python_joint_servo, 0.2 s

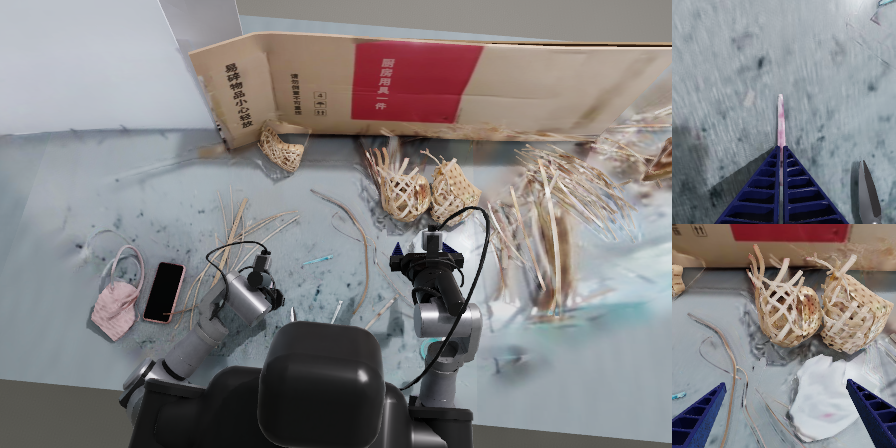R joints -10 -8 -7 -138 -15 87 -92, 438 -221 218, 80 12 -59, 14 -99 -1, 103. L joints -13 27 -26 -116 20 93 55, 312 160 14, 26 -7 -96, -6 -100 5, 5. Camera 42 -37 1324, 36 2 -93, 9 -100 1
right.servo_j([-0.179, -0.133, -0.121, -2.410, -0.262, 1.516, -1.604])
right.gripper.move(0.103)
left.servo_j([-0.224, 0.465, -0.449, -2.027, 0.351, 1.621, 0.960])
left.gripper.move(0.005)

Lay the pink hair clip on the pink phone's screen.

left.servo_j([-0.239, 0.484, -0.456, -2.048, 0.370, 1.643, 0.940])
left.gripper.move(0.000)
